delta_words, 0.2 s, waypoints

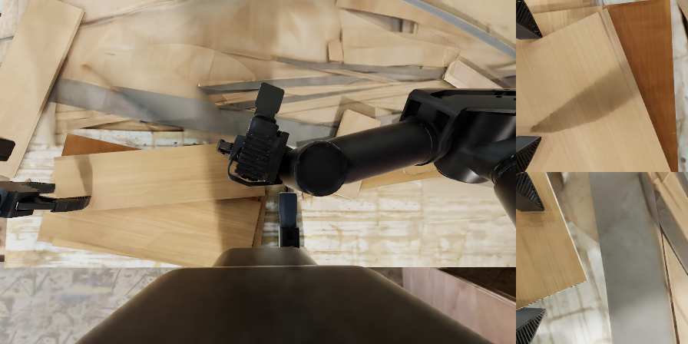R -25 522 65, -11 99 5, 95 12 -30, 103. L -502 526 -39, 9 100 -1, 95 -8 -30, 103. Camera 561, 2 100 5, 100 -2 0

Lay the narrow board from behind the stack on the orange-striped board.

R left 28 up 4 near 43 ccw 2 tipleft 3 close 1 L right 17 down 8 near 49 tipnear 1 tipright 3 close 1
